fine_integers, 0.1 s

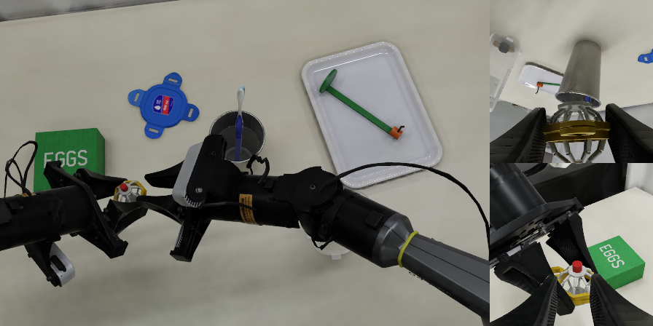R 282 109 253, 28 88 -38, 91 -37 -18, 23. L 290 151 205, 26 -68 -69, 79 56 -25, 43. Camera 90 17 914, 31 -4 -95, -13 -99 0
28164,10932,25285,-18375,-10862,-10619,2329,28950,15088,20488,10223,22408,-7399,4277

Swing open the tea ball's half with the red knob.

28612,10757,25494,-18550,-10688,-10909,2354,29222,15135,20500,10184,22383,-7246,3578
